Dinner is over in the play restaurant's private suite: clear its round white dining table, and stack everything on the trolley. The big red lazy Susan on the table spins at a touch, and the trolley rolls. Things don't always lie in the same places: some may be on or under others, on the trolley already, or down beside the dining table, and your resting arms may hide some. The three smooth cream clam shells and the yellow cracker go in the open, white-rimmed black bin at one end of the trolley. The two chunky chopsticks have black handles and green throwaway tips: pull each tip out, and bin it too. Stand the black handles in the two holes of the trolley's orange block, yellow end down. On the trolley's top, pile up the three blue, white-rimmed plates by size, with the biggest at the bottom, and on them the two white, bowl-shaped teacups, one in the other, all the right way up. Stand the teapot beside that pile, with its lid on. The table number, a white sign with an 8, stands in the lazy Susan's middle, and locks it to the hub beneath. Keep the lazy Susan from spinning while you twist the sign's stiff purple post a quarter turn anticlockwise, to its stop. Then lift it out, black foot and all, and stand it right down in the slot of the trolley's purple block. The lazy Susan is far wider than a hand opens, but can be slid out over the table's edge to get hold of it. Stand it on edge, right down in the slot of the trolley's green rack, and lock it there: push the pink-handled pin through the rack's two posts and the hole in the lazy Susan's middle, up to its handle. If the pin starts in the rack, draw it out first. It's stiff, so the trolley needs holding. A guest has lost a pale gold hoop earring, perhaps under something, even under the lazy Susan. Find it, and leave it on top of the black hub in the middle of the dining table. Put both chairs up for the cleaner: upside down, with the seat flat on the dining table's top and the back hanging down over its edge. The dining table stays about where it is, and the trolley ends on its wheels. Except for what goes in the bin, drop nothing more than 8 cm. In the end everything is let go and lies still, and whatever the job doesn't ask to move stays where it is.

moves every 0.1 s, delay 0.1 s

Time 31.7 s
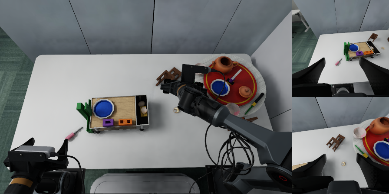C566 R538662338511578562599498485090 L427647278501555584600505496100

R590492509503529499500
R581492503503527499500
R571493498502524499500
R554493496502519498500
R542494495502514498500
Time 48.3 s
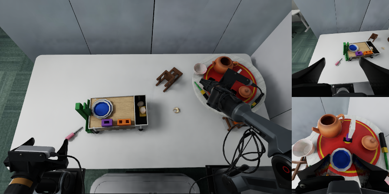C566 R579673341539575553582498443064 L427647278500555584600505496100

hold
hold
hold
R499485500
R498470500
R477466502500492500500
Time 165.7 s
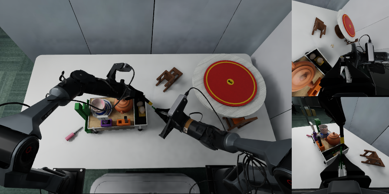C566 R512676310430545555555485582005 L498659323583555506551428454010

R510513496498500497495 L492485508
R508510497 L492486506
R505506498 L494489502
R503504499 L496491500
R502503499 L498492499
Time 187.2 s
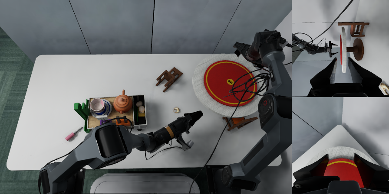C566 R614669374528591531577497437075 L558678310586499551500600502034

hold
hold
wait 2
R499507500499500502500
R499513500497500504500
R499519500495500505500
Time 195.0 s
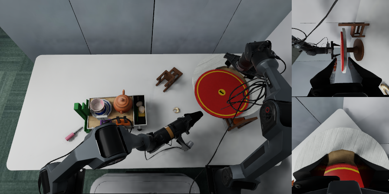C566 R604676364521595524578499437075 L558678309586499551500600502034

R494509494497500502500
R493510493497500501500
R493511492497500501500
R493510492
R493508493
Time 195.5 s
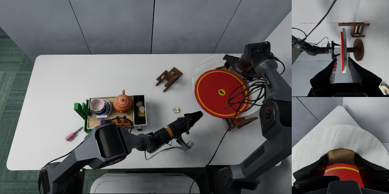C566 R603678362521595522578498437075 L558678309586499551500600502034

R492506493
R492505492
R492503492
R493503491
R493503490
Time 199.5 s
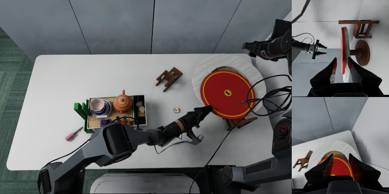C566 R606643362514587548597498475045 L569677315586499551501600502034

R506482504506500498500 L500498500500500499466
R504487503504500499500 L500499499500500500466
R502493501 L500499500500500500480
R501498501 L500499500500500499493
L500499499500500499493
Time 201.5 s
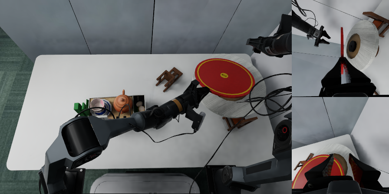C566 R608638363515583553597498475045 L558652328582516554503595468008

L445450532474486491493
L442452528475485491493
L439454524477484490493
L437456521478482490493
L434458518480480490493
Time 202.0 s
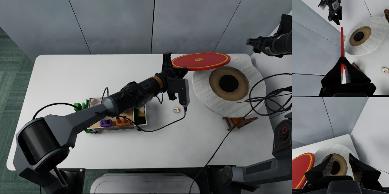C566 R608638363515583553597498475045 L535639340571534561520574436008

L432461515480478490493
R487506501498493498500 L430463511482476490493
R474512503495486496500 L429464508484476491493
R459521503492477494500 L429465504486475490493
R447529502489470493500 L429466501487474489493
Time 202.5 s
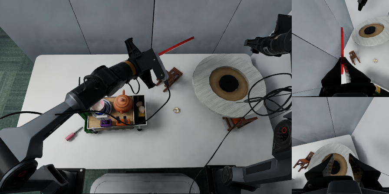C566 R604639364513584553598495483045 L507629346553549569549550428008

R441536497486466493500 L429467496489473489493
R439539492485464493500 L428468493490472489493
R440539485485464493500 L428470489491472488493
R440538480486463492500 L428472486491471488493
R442536476487463493500 L430474482493470488493
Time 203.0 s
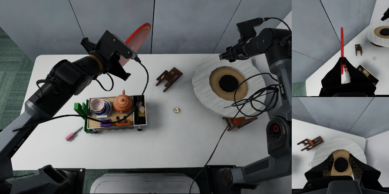C566 R581650362499590544594486531045 L477621343530559575579528446008

R443535473488463493500 L431475479494470488493
R445534470488463493500 L433476475496470488493
R447534467488462493500 L434478472496469488493
R450534463488462494500 L438482468497469488493
R452534461488462494500 L440487465498469488493
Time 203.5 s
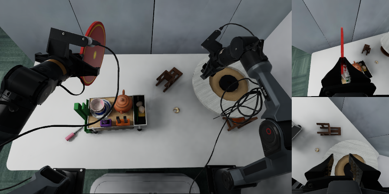C566 R560661351489595529564485575045 L450616333507566575598510482008

R454543460489462495500 L460504470500479492493
R455552459489462495500 L479522475502489496493
R462564460490466496500 L492528483502497500493
R467571462492469497500 L500524489
R476567465493475498500 L502508497505501500493
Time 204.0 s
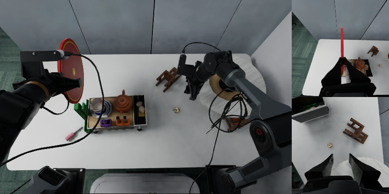C566 R544678335484598510518493598045 L437623321494570572600502507008

R482560467495479498500 L502497501506501499493
R488545473496484499500 L501492503505501500493
R492535477497488499500 L501491503505502500493
R495521484497493499500 L501492503504502500493
R498512489497496499500 L501492503504502501493
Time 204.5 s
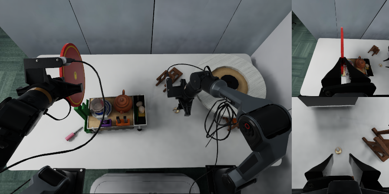C566 R539697325484599501493497600045 L437625320494569572600501507008

R499507491497498499500 L501493503504501501493
R500506492 L500495502
R500506492 L500497501
R500506492
R500505493
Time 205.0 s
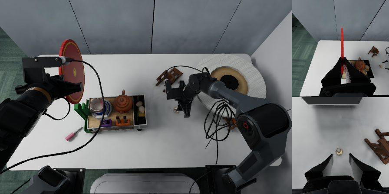C566 R538698324484599501491498600045 L437624321494566575600502506008

R500503495
R500502497
R500501498
hold
hold
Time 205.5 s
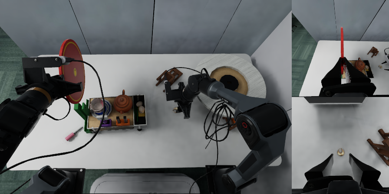C566 R538699323485599499491500600045 L437624321495566575600502506008

hold
L500500498
L500499497
L499499492
L497499489
L496500487498498501493
L496501489498498501493
L496501490498498501493
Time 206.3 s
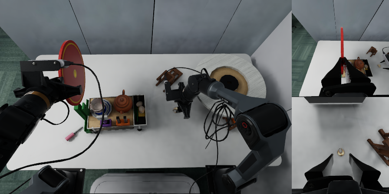C566 R538699323485599499490500600045 L438623318495565576600501505008

L496501490
L496501491
L496502492
L496502493498498501493
L497502495498498501493
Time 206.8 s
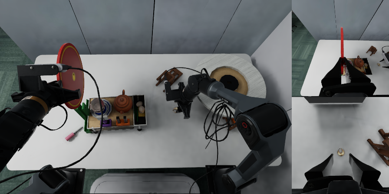C566 R538699323485599499490500600045 L438622315495565576600501506008

L497502497
L496502498
L497501499
L497501499
L497501499
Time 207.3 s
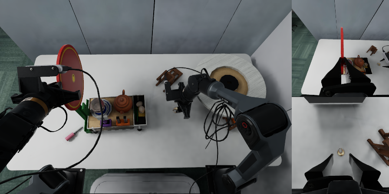C566 R538700323485599499490500600045 L437622314494566575600501506008

L498500500
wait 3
L499500500
L498501500500499500493
L498502500
L499504499499499500493
L499506498498500500493
L499509496
L499509497497500500493
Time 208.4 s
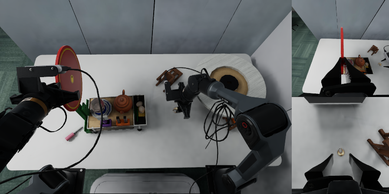C566 R538700323485599499490500600045 L436623314493567574600502508008

L500510496497500500493
L501510495497500500493
L501510496497500500493
L500513495496500500493
L500515494495500500493
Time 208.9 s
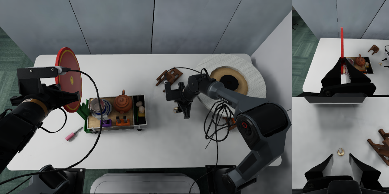C566 R538700323485599499490500600045 L436624313493567573600502508008

L500513494496500500493
L501509495497500500493
L501506497
L500505497
L500505498
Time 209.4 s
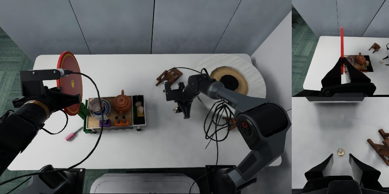C566 R538700323485599499490500600045 L436627312492569571600503508008

L500505498
L500504498
L500503498
hold
hold
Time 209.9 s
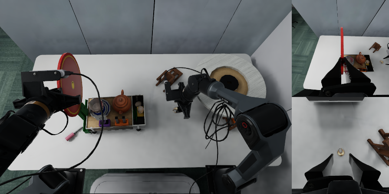C566 R538700323485599499490500600045 L436628312492570571600503508008

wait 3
L501502499499500499493
L500505498498500499493
L500507497
L500508497497501500493
L500508497
L500508497498500500493
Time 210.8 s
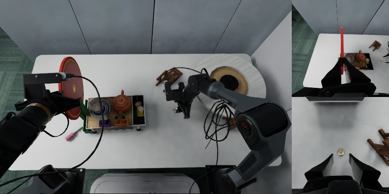C566 R538700323485599499490500600045 L436630310493573569600502508008

L499508497498500500493
L499506498
L499506498498500500493
L500507498
L500507498498500500493
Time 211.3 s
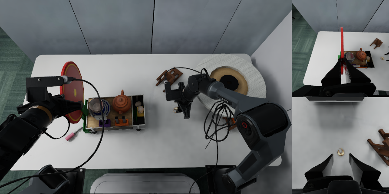C566 R538700323485599499490500600045 L436634309493575566600503507008

L500508498497500500493
L500508498
L500508498497500500493
L500509498
L500508498498500500493
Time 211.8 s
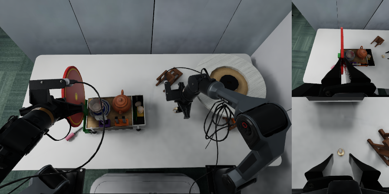C566 R538700323485599499490500600045 L436637307493577563600503508008

L500506498
L500506499498500499493
L500506498
L500508498498500499493
L501508498498501500493
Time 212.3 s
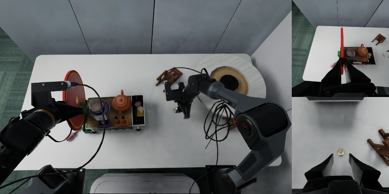C566 R538700323485599499490500600045 L436640306493579560600503508008

L501507499
L501507499498501500493
L501507499
L501508499498500499493
L501506500
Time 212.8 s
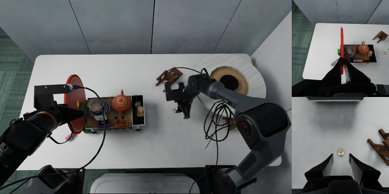C566 R538700323485599499490500600045 L436644304493581558600503508008

L501506501
L501507502
L501507502
L501506502
L500506503
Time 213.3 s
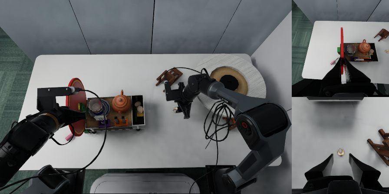C566 R538700323485599499490500600045 L436647304493583556600503507008

L500505503
L500506503
L501506503
L500505503
L500505504
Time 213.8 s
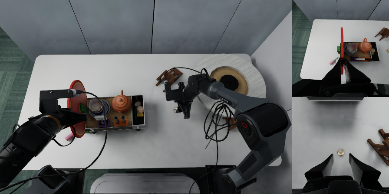C566 R538700323485599499490500600045 L436650303494583556600503507008

L500505504
L500505504
L500505504
L500507503
L500507503
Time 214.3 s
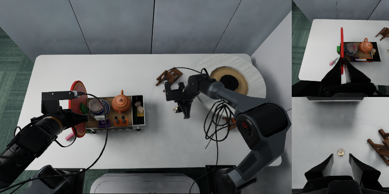C566 R538700323485599499490500600045 L436653304494582557600503507008

L500506502
L499504501
L499504500
L499504500
L499503500
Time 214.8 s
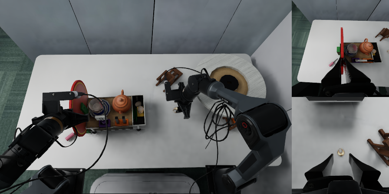C566 R538700323485599499490500600045 L436653304494581558600502507008

L499503500
L499503500
L500500500
L500500500
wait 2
L500499500500500500520
L500499500500500500520
L500499500500500500514
hold
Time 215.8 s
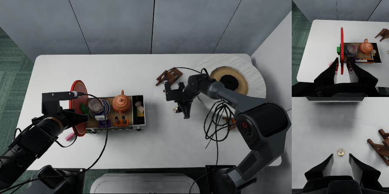C566 R538700323485599499490500600045 L436653304494581558600502507025

hold
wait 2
R502508500500504500500
R504516500500508500500
R504517500500507500500
R503513501501505501500
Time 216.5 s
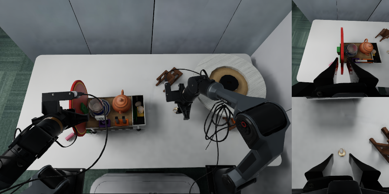C566 R539702322485599499493500600045 L436653304494581558600502507026

R501513502
R501517503
R501518503
R502516502
R502511502
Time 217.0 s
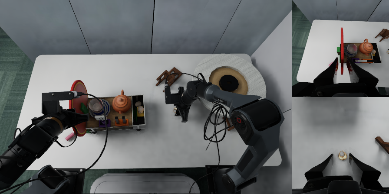C566 R538708322484599499497500600045 L436653304494581558600501507026

R502507502
R502504502
R502502502
R502501502
R502501502
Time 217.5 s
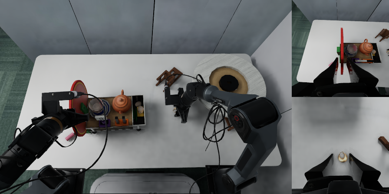C566 R538711322484599500497500600045 L436653304494581558600501507026

R502501502
R501501502
R501501501500500500495
R501501501500500499495
R501500500500500499492
R501500499499500499492
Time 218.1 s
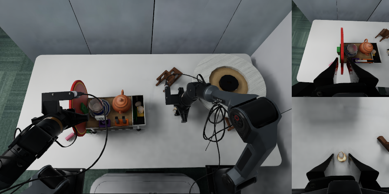C566 R539711323484599500497499600039 L436653304494581558600502507026

R500500499499500500492
R500500499499500500492
R500500500500500500492
R500500500500499500492
R500500499500499500492
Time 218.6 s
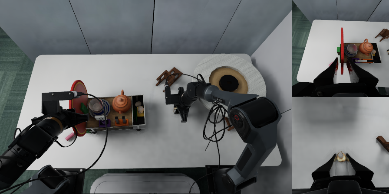C566 R539711323484599501497499600027 L436653304494581558600502507026

R500500499500500500495
R500500499500500500495
R500500499500500500506
hold
hold
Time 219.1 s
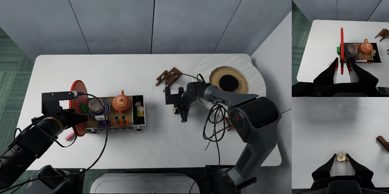C566 R539711323484599501497499600027 L436653304494581558600502507026

hold
R500485499 L501491496
R499470499 L502481493
R499448496501503500500 L504478502500494494500
R498431497503507501500 L506479513500487488500
R499421492504511502500 L507479527501480481500
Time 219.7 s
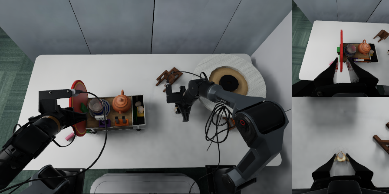C566 R539702322484599500499500600027 L437648304495581558599499510026

R501418487505514502500 L508479537501475477500
R510420482505519502500 L506478546503473474509
R518422480504522502500 L504478551504473473509
R530443491503528502500 L497478554506473473505
R540463503501533501500 L492477556507473474500
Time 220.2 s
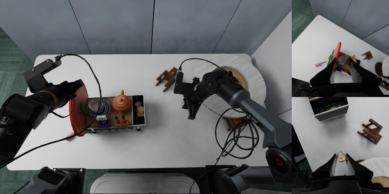C566 R542672316483598508523496597027 L438638319499581559585469543034

R548484515499536501500 L483484555506472475500
R552495522499537500500 L476487553506472475500
R554500522499536500500 L470514536500472476500
R555503521499536500500 L468537520494472477500
R556504521500536500500 L470559498489473479500
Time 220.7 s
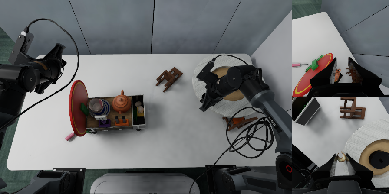C566 R560669321489599511566499575027 L428636338500578562549445568034

R556504522500536500500 L472571484485474481500
R555499532502536500500 L476575472483474481500
R554495541502535500500 L478574467483474481500
R547492545503530499500 L482571461484472481500
R540491544503525499500 L484569457485471481500
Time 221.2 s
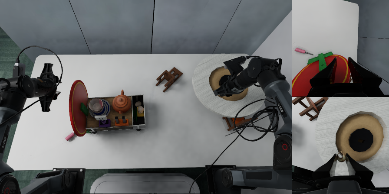C566 R582671334495599513594501533027 L417663329502590544506456589034

R530493534502519499500 L489565452485470482500
R523494526502514499500 L492561449485469482500
R514494515502508499500 L497556447485468483500
R508495508501504499500 L501552446485468484500
R504494504 L505544450487471486500
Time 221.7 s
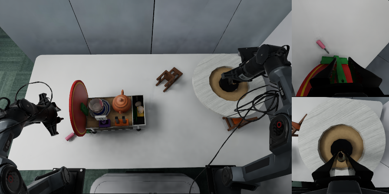C566 R592670346499599515599499512027 L413687308510596526460479589034

R503495503 L507537455488473488500
R502495503 L507528464491479490500
R502495503 L507522471492482492500
R502495502 L505514482495489495500
R501497501 L504509490497494497500
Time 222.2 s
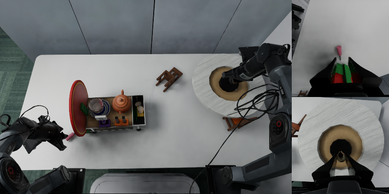C566 R592670346499599515599499511027 L415698293517597517434498575034

L503506494498496498500
L502505495498497499500
L503505494
L503505494
L502504495
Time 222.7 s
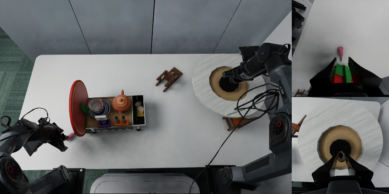C566 R592670346500599515599499511027 L416699292517597517431499573034

L501502498
hold
hold
hold
R500503500
